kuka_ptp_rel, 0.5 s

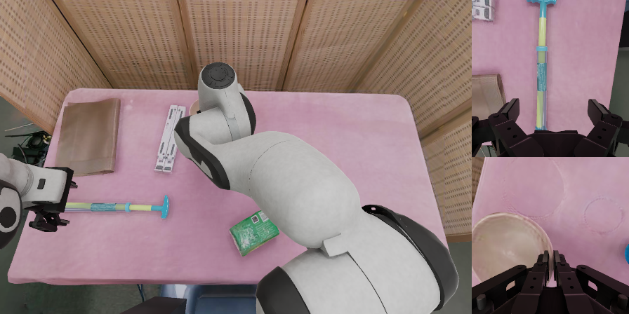R joints 28 35 0 -97 1 143 42, 648 83 138, 18 10 -98, -85 -49 -20, 6. L joints 6 -22 21 -154 10 132 59, 348 425 220, 0 0 -100, -100 -7 0, 85. Camera 243 -2 879, 37 1 -93, 6 -100 2

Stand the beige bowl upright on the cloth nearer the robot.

R: PTP_REL {A1 -2.99, A2 -9.90, A3 5.26, A4 -16.78, A5 0.40, A6 6.21, A7 -12.28}
R: GRIP(0.0)
L: GRIP(85.0)
